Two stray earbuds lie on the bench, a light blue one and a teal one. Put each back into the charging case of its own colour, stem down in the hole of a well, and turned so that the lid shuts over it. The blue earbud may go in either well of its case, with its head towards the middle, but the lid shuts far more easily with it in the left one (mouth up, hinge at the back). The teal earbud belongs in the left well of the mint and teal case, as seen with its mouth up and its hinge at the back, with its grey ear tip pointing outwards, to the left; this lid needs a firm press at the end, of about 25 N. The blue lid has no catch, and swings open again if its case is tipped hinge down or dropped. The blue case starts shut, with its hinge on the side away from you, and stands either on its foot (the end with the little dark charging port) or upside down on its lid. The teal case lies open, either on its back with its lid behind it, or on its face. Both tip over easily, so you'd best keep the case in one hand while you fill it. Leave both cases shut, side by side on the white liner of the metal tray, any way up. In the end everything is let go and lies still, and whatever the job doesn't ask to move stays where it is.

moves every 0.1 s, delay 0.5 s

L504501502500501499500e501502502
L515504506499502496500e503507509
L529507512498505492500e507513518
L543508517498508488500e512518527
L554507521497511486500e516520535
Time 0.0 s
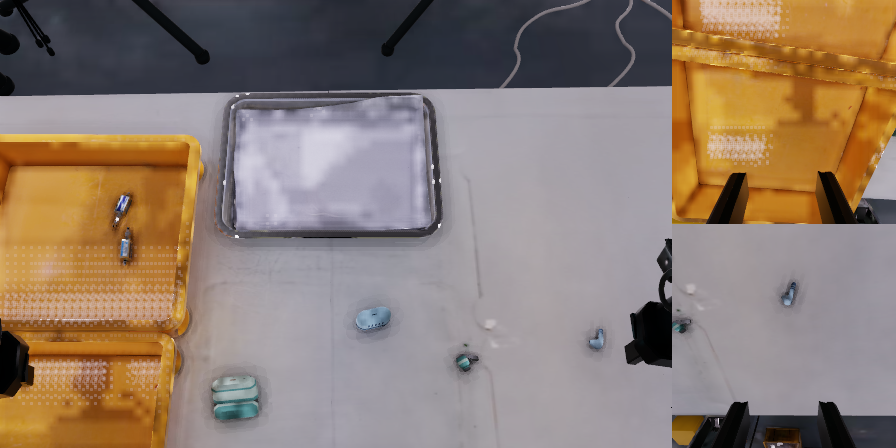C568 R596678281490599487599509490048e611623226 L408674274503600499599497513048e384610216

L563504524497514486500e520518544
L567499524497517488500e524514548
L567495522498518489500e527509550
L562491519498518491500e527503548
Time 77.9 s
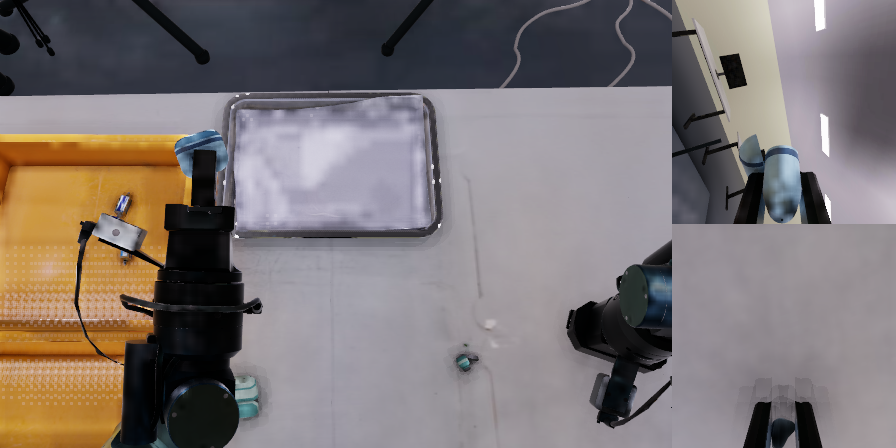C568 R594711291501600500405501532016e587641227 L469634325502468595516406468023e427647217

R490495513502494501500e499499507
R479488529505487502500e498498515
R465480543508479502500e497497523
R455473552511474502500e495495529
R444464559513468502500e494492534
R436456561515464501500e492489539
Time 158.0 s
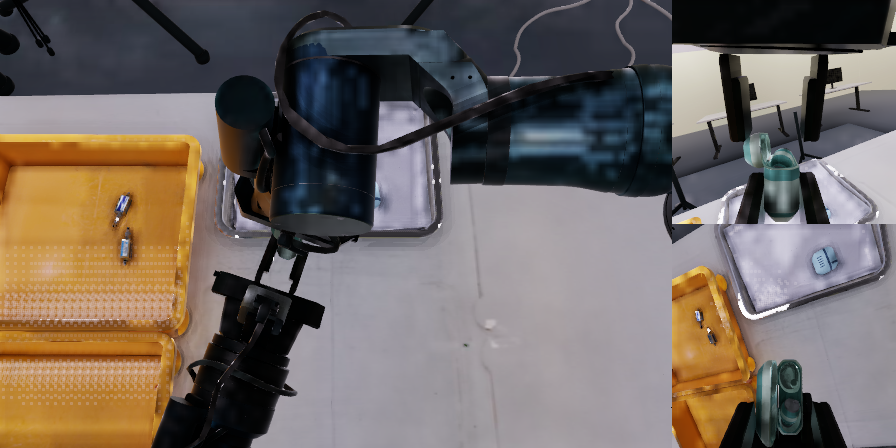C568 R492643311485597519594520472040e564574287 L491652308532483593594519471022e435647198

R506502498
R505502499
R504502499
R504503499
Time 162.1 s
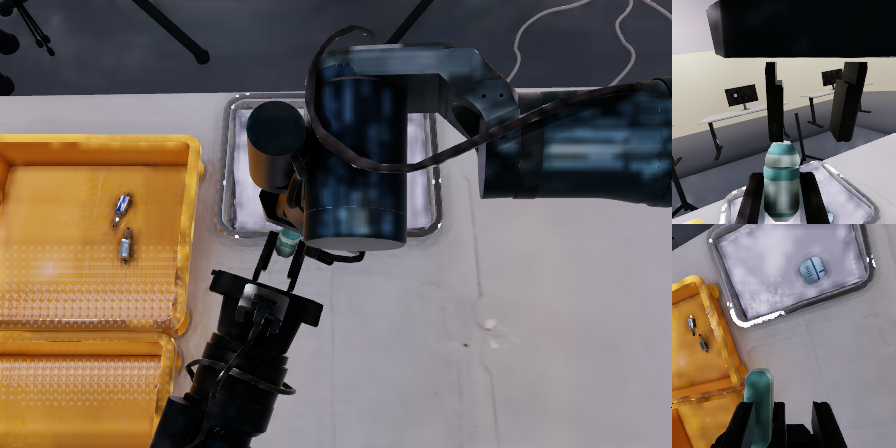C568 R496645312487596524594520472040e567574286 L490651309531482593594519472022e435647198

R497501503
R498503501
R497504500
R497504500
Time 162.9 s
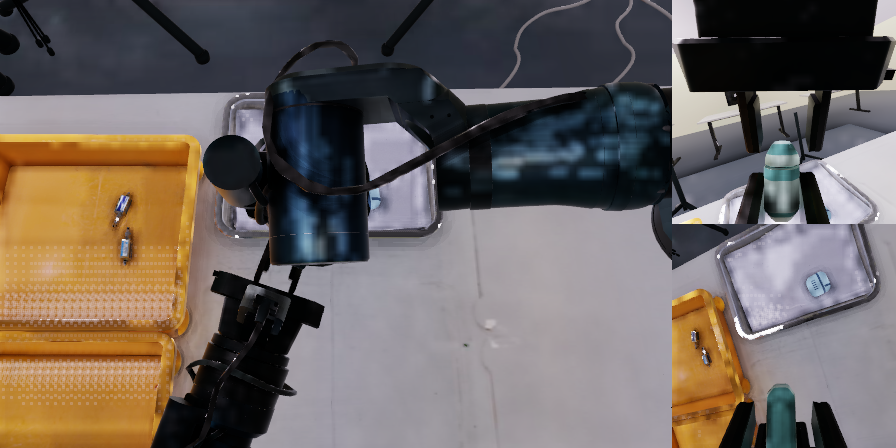C568 R493648314490595530594519471040e562576287 L491651308532482593594519472022e435647198

R498502500
R498502500
R498501500
R498501500
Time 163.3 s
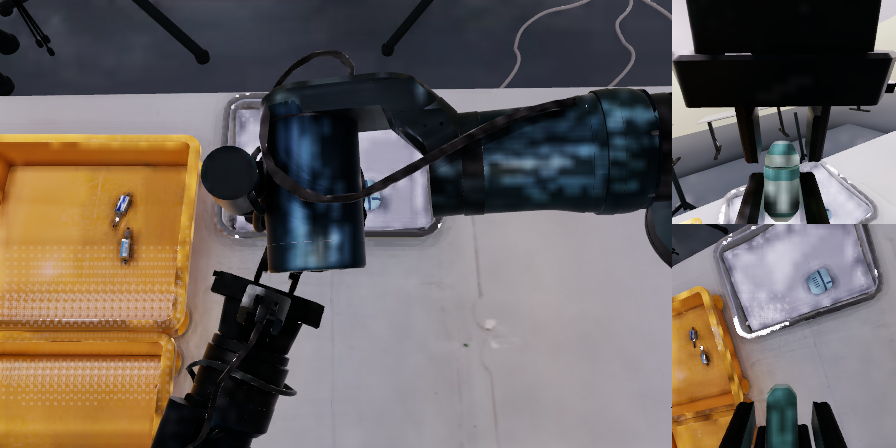C568 R492649314490595530594519471040e561576287 L491652308532482593594519472022e435647198

R498501501
R498501500
R498501501
R498501501
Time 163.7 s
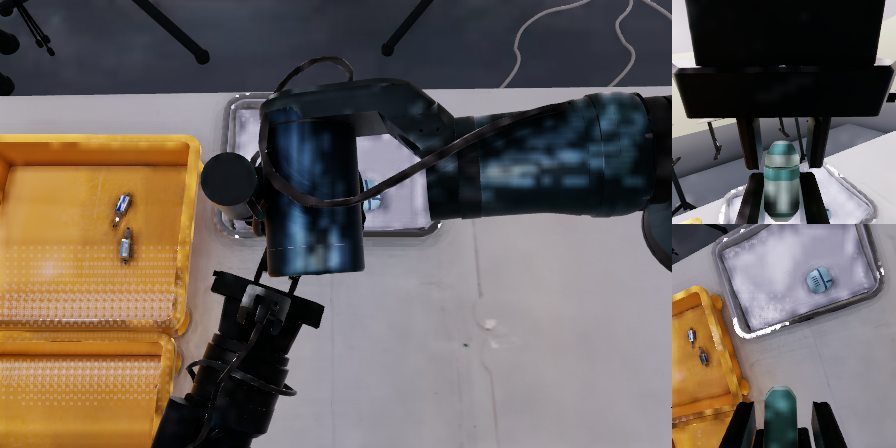C568 R492650314490595530594519471040e561577287 L491652308532482593594519472022e435647198

R498501501
R498501501
R498501501
R498501501
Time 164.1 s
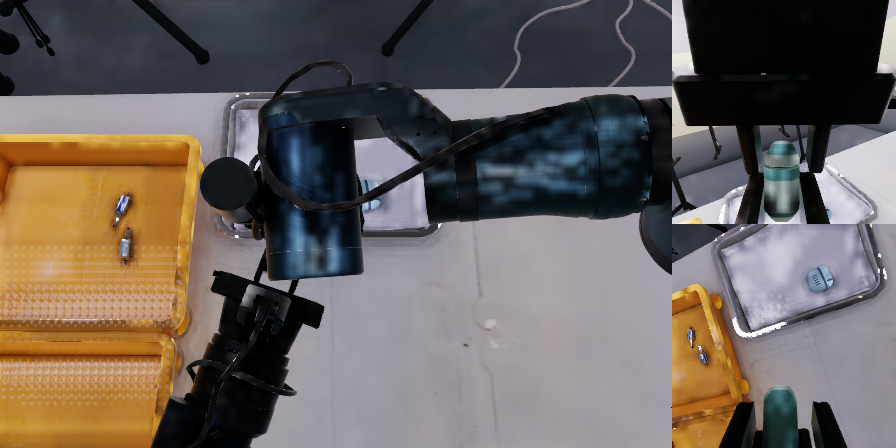C568 R492651313490595530594519471040e561578287 L491652308532482593594519472022e435647198

hold
R499499501
R499498501
R499499502
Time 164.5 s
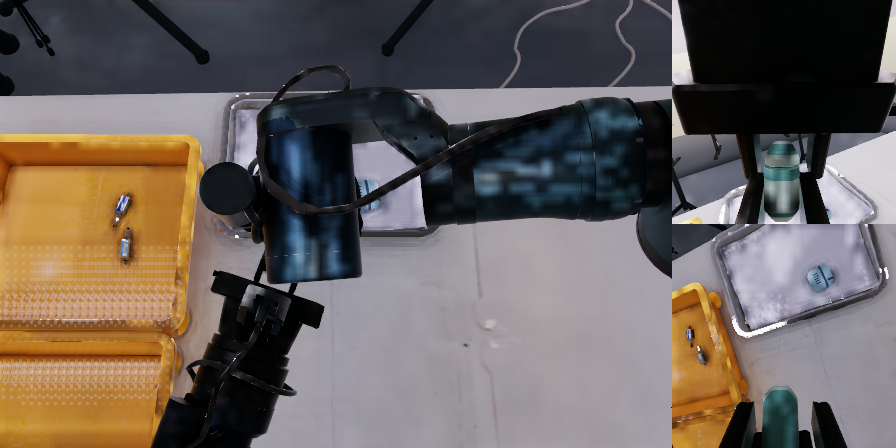C568 R492652313490595530594519471040e560578287 L491652308532482593594519472022e435647198

R499499501
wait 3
R499499500501500500460
R500499500501500500460
R500500499500499500475
R500500499500499500479
R500500499500500500479
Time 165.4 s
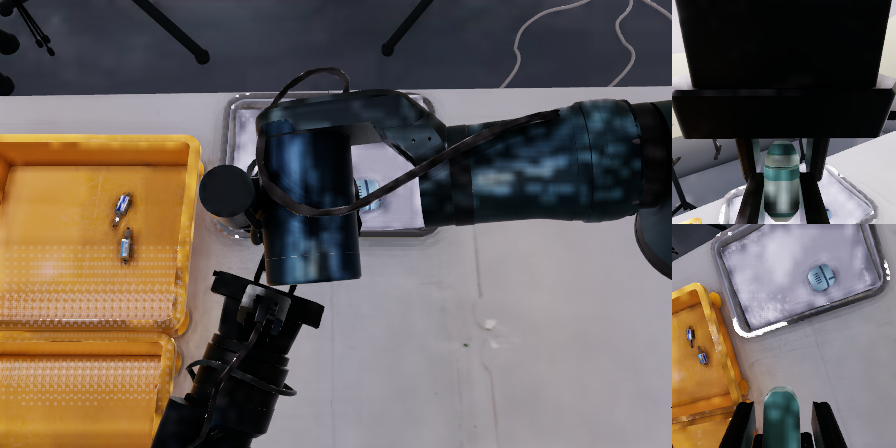C568 R491653313490595531594519471040e560578287 L491652308532482593594519472022e435647198

R500500500500500500479
hold
hold
hold
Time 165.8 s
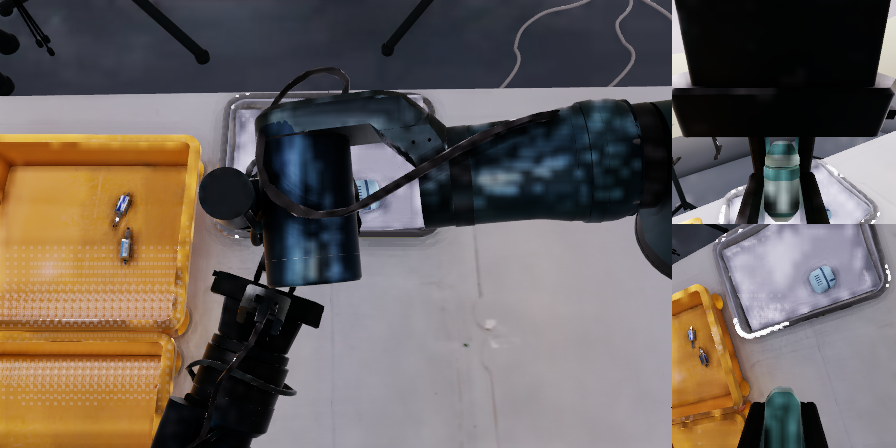C568 R491652314490594532594519472022e560578287 L491652308532482593594519472022e435647198

hold
L500500500500500501527
L500500500500500501527
L500500500500500500521
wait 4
R500499501 L499500497
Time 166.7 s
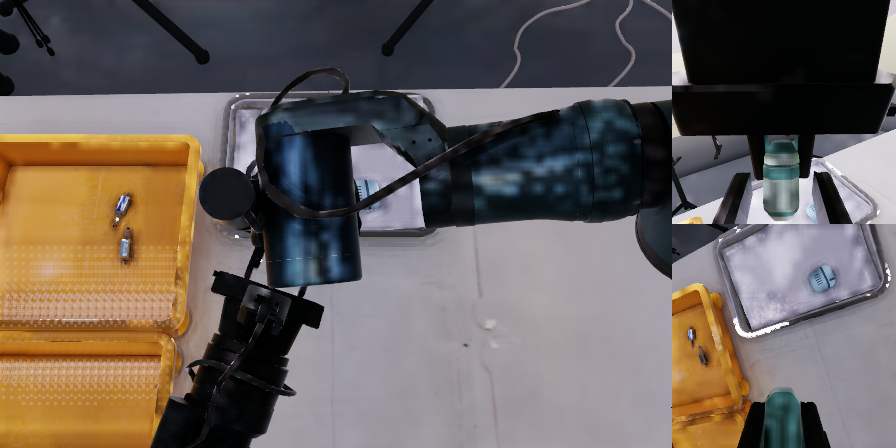C568 R491652313490594531594519472022e560578287 L491652308532483593594519471047e435647198

R501497501 L499500495
R501497501 L498501495
R501497501 L498501495
R501497501 L498501495e505498492
R501496501 L499501496e506499492
R501496501 L498502497
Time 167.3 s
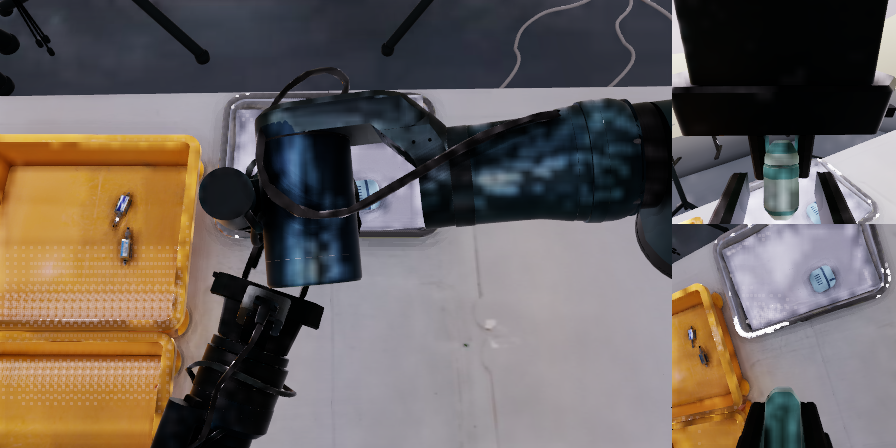C568 R491652314490594531594519472022e560578287 L490652308532483593594519472047e435646198

R501497501 L498501497
R502498500 L499501497
R502498500 L499501497
R501497500 L499501497
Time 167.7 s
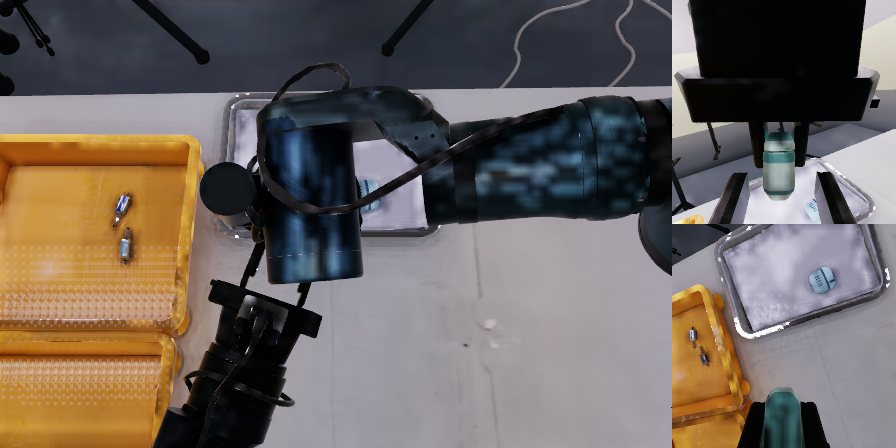C568 R491651314490594531594520472022e560577287 L490652306532483593594519471047e435646196

R500497500 L499501498
R501498501 L499501498
R501498501 L499501497
R501498500 L499501497e503499495
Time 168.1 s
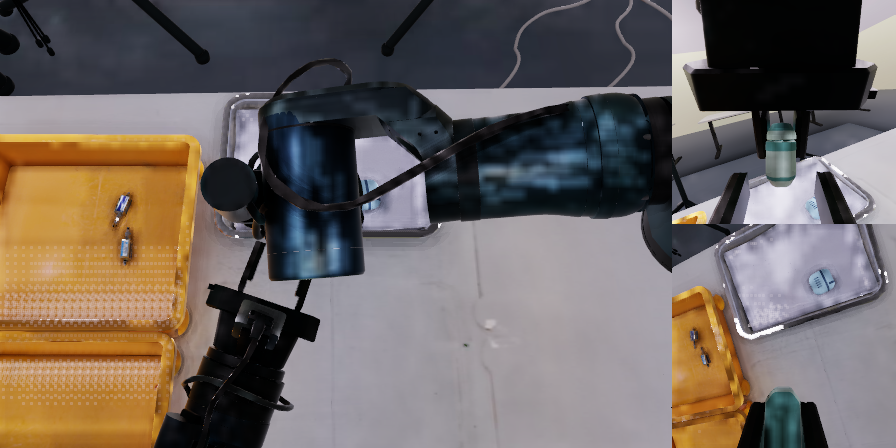C568 R492650314490594532594520472021e561577287 L489652305532483593594519472047e435645194

R501497500 L499500497e503499495
R501497501 L498501498
R501498501 L499501498
R501498501 L499501498
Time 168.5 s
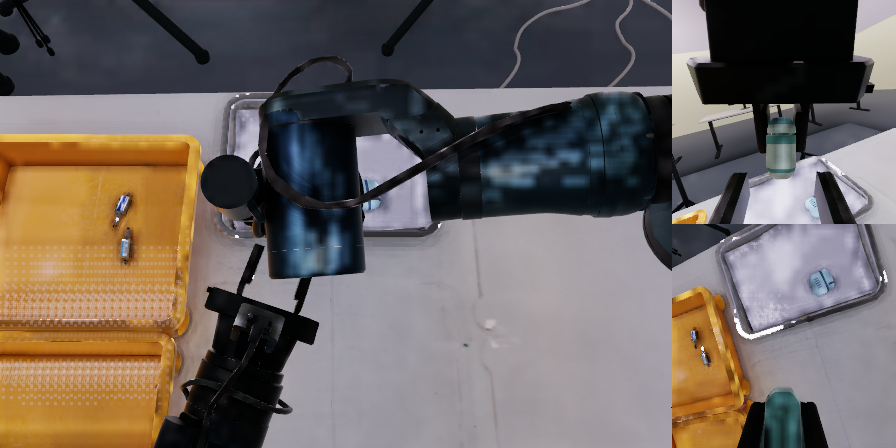C568 R492650314490594531594519472021e561577287 L489653304532483593594519472047e435645194

L499501498
hold
hold
hold
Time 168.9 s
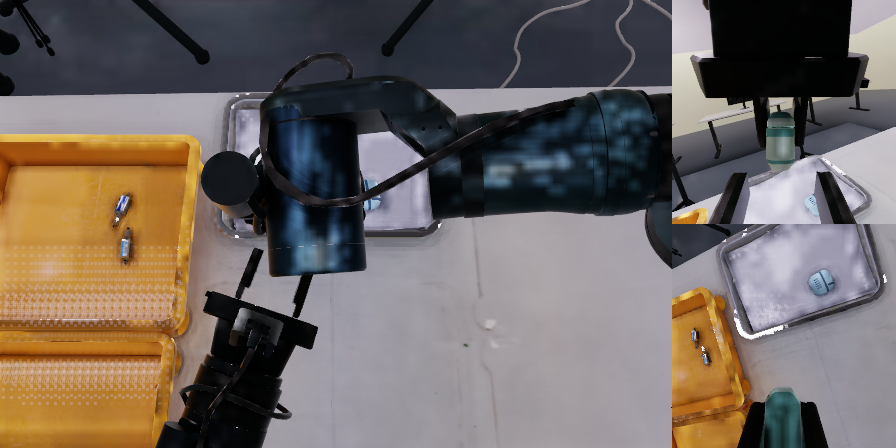C568 R492649314490594531594520472021e561576287 L489653303532483593594519472047e436645192

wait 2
L485502486e488493488
L461502459e466477468
L458501453e461470465
L480501475e480483482
L497500494
hold
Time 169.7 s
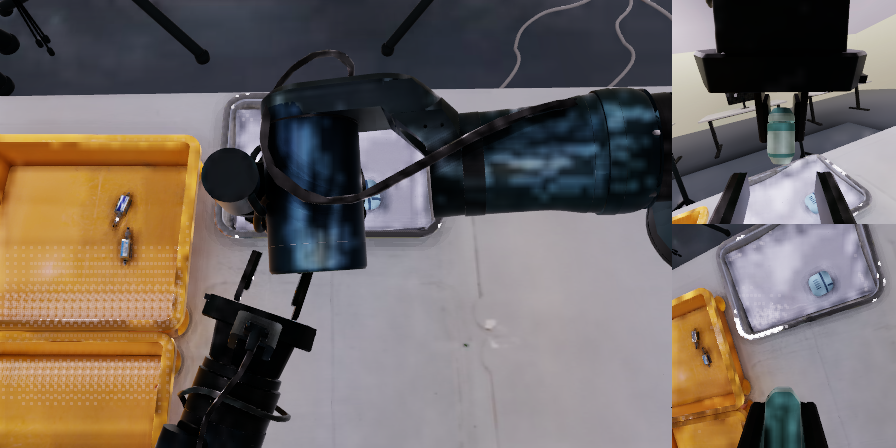C568 R492649315490594531594519472021e561576287 L484653298532482593594518471047e431641188

hold
hold
R498500501e500502500
R493501506501498502490e500506500
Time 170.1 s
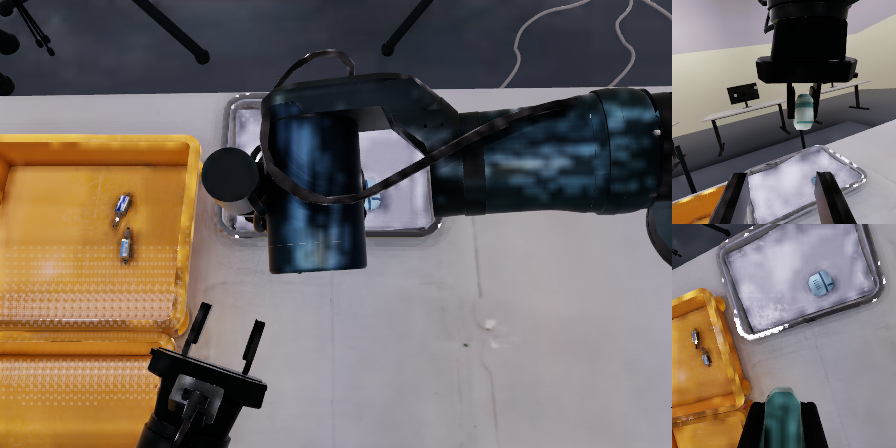C568 R492649315490594531594519472021e561576287 L476653288532483593594519471047e424636181

R486503512503494505490e500513500
R481504519504493507490e500520500
R479506524505492507490e498525499
R480507529507491507490e498530498
R484510534509492507490e499534496
R491513538510493506490e500537494
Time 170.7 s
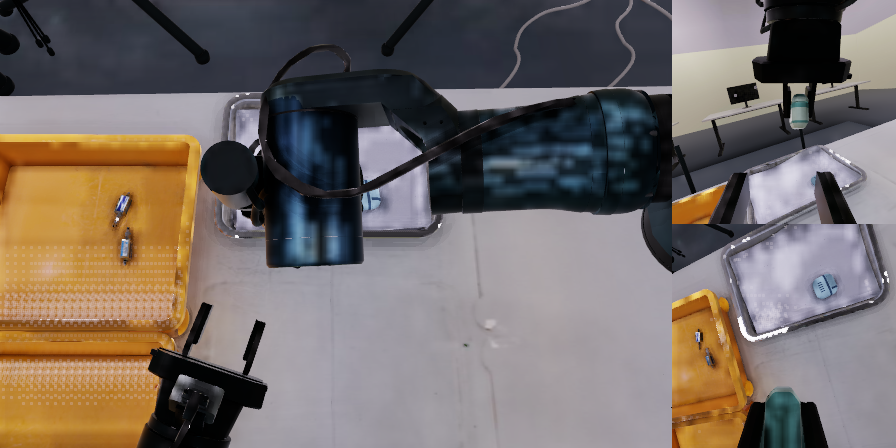C568 R490649318486593533594523476021e561579287 L477653288532483593594519471047e424636181

R500518540510494504490e500540491
R510525541510496502490e500541488
R521533539510497499490e501541485
R532541534509498496490e501540483
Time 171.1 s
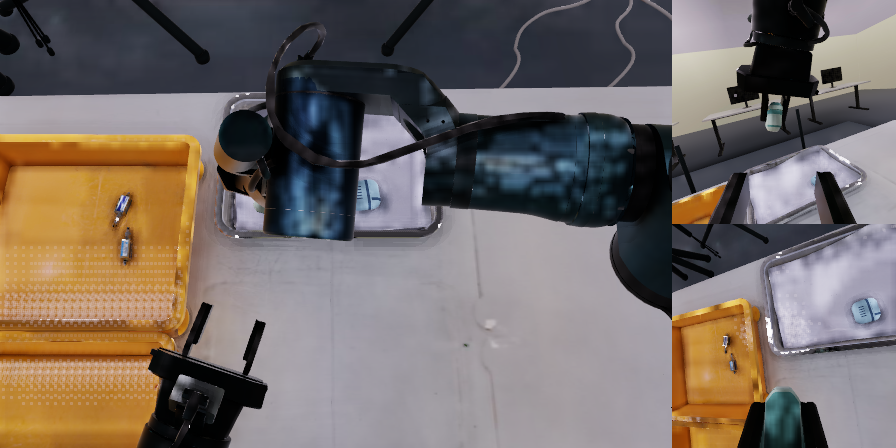C568 R482650331472587541594534492021e561590286 L477653288532483593594519471047e424636181

R541548527507499493490e501538480
R547554518506500490490e501536479
R550557508504500489490e501533478
R551559499501499488490e500530477
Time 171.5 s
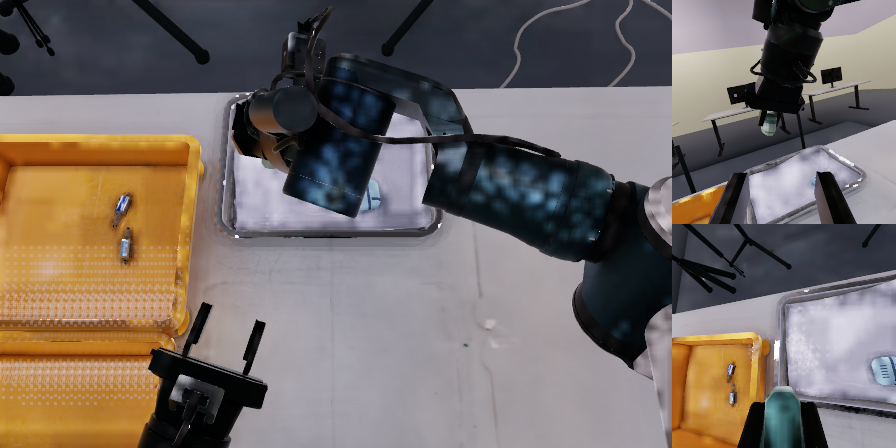C568 R485659349467579552593536506021e561606281 L477653288532483593594519471047e424636181

R549557492499499487490e500526479
R542551487498499489490e500521481
R534543485498498491490e500517483
R525532486498499493490e500512487
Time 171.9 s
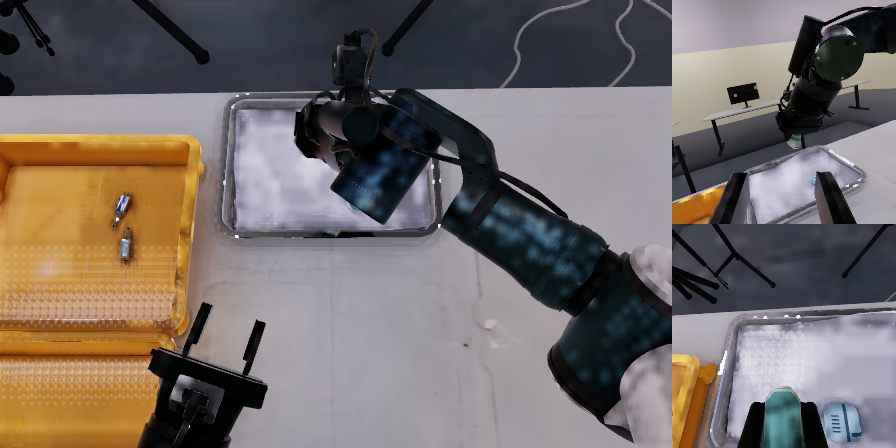C568 R507683359478577560598518512021e562621273 L477653288532483593594519471047e424636181

R513519491499499496490e500507492
R503507497e500503497
R499502499
R498500499
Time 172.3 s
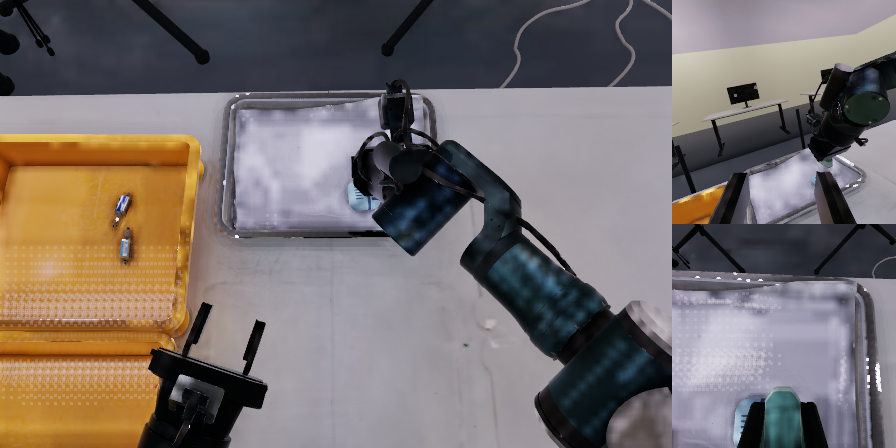C568 R525702355490581558599502514021e562629266 L477653288532483593594519471047e424636181

R498500499
hold
hold
hold
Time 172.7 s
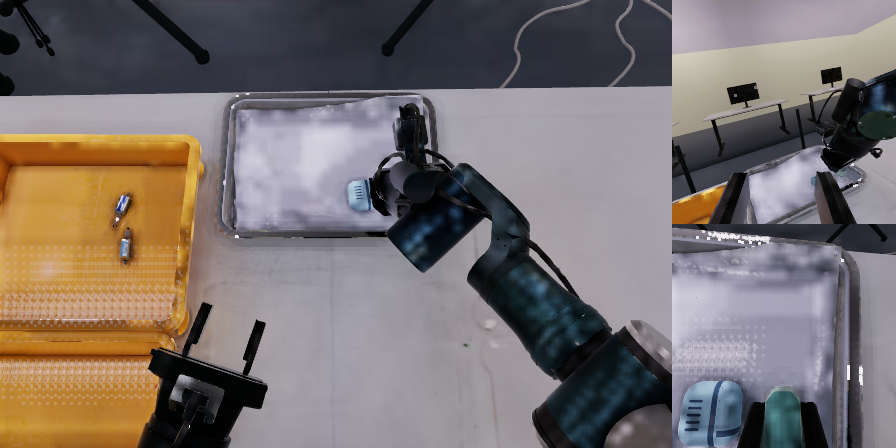C568 R527705353492581558599500515021e562631264 L477653288532483593594519471047e424636181

R499502500
R499503500
R500503500
R500502500
R500502500501500500490
R500503500
R500504499
R500504499
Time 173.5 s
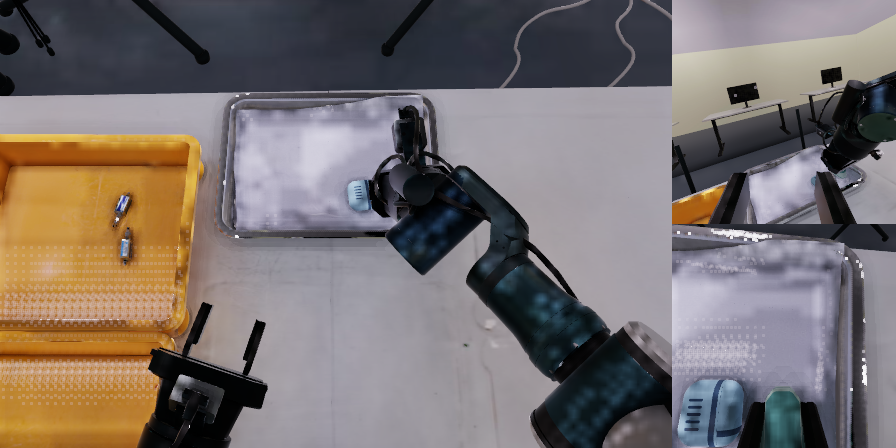C568 R527706353491581558599500515021e562631264 L477653288532483593594519471047e424636181

R500503500
R500503500
R500502500
R500502500501500500490
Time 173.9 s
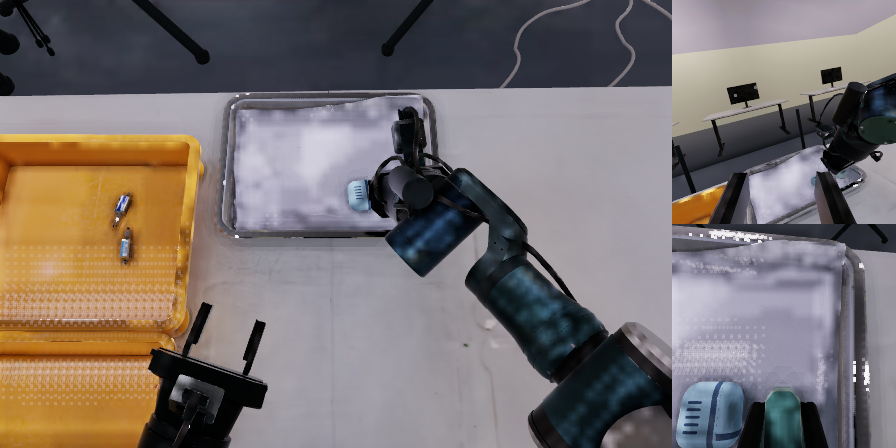C568 R527707353491580559599500515021e561631264 L477653288532483593594519471047e424636181

R500503500
R500503499e503497503
R500502499e504497504
hold
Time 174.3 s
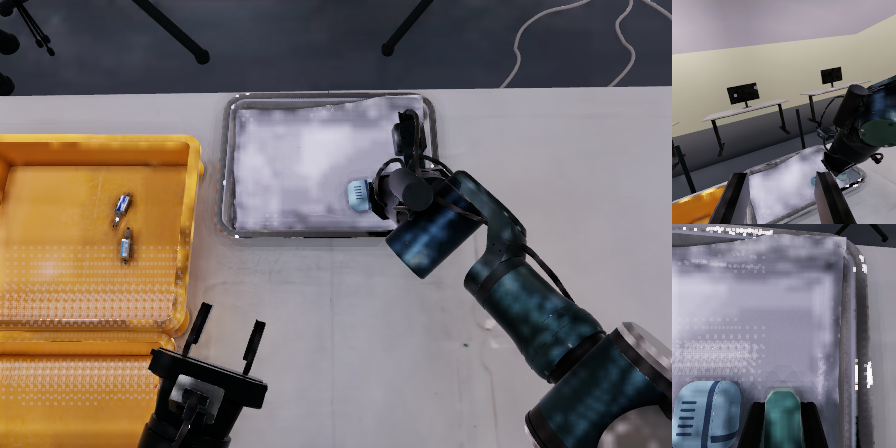C568 R527708353491580559599500515021e561631264 L477653288532483593594519471047e424636181

R502501500
R502501500
R502500500
hold
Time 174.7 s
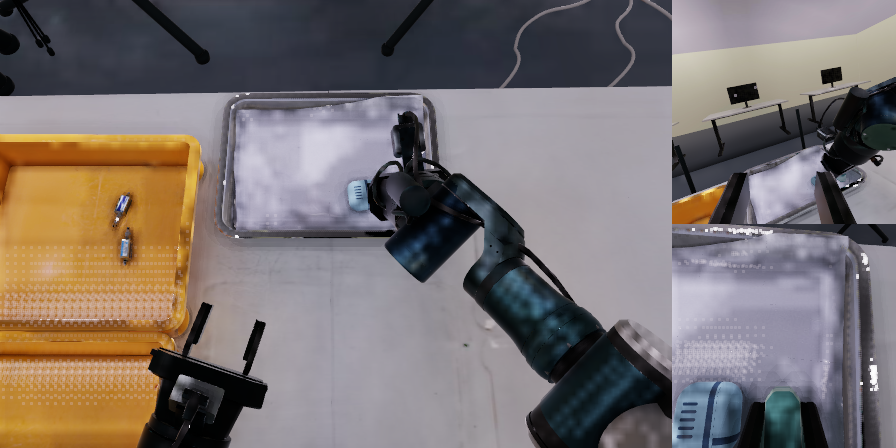C568 R527709353491580560599500515021e561631264 L477653288532483593594519471047e424636181

R501500500500500500514
R500501499500500500513
R500500499500500500511
hold
hold
